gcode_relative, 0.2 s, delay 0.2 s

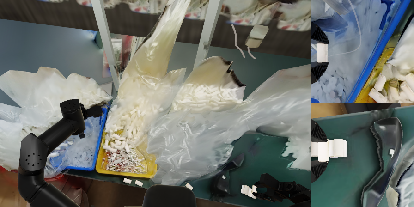R 208 -467 60, 14 35 -93, 92 -39 0, 33. L 470 439 108, -9 11 -99, -91 -41 4, 32. Camera 22 35 1252, 49 1 -87, 2 -100 0

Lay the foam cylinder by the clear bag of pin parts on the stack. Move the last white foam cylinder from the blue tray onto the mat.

T1 G91 G1 X-2.1 Y1.8 Z-2.5 A0.0 B0.0 C0.0 S31.4
